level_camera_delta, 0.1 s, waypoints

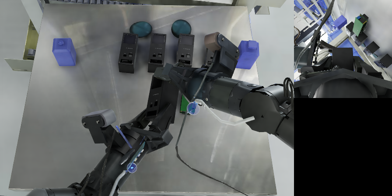R 59 548 288, -58 63 53, -71 -70 5, 43. L 32 564 223, 54 21 81, -61 77 21, 40. Camera 712, 2 91 41, 100 -2 0

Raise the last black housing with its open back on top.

R500500497499498500515 L499500501498499500460
